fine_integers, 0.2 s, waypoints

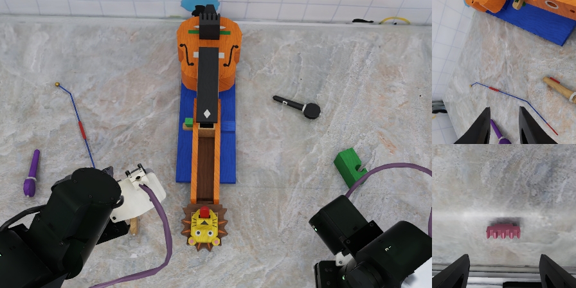R 139 -207 70, 1 0 -100, 2 -100 0, 57. L 279 152 196, 78 -11 -61, -59 -45 -67, 22. Camera 1 8 841, 47 -2 -88, 1 -100 2
13945,-20684,7007,-31369,-261,-107,5721,27855,15243,19624,-21201,13798,-11197,2246

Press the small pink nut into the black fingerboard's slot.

14510,-20086,3852,-31230,-528,-292,5776,27852,15240,19621,-21175,13797,-11201,2226
